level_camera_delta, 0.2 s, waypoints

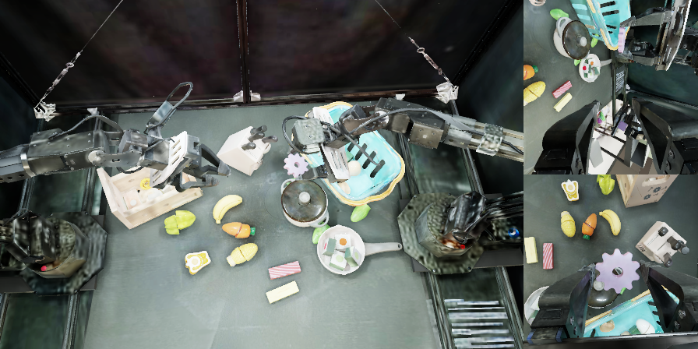R 71 738 361, -64 76 -7, -24 -11 96, 52. L -80 669 302, 82 57 6, 57 -82 6, 36. Camera 973, 0 91 42, 100 0 0

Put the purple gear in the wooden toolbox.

R412474448485518525489 L508504498501501501501
